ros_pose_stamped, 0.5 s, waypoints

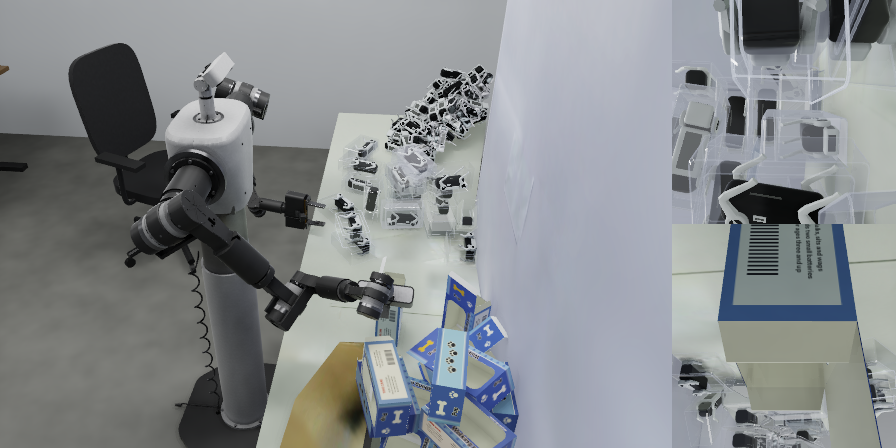R 553 -317 223, 6 62 -79, -99 10 0, 71. L 288 302 86, 98 -19 -2, -3 -3 -100, 73. Camera 540 -1559 1329, -9 82 -56, 99 11 0
right_pose: {position: {x: 0.5528, y: -0.3168, z: 0.2234}, orientation: {x: -0.633, y: 0.702, z: 0.219, w: 0.244}}
right_gripper: {position: 0.0712}
left_pose: {position: {x: 0.2884, y: 0.3022, z: 0.0856}, orientation: {x: -0.465, y: 0.543, z: -0.549, w: 0.433}}
left_gripper: {position: 0.0729}

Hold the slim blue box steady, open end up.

right_pose: {position: {x: 0.5547, y: -0.2954, z: 0.1914}, orientation: {x: -0.633, y: 0.701, z: 0.219, w: 0.243}}
right_gripper: {position: 0.0800}
left_pose: {position: {x: 0.2885, y: 0.3016, z: 0.0896}, orientation: {x: -0.467, y: 0.539, z: -0.550, w: 0.434}}
left_gripper: {position: 0.0723}
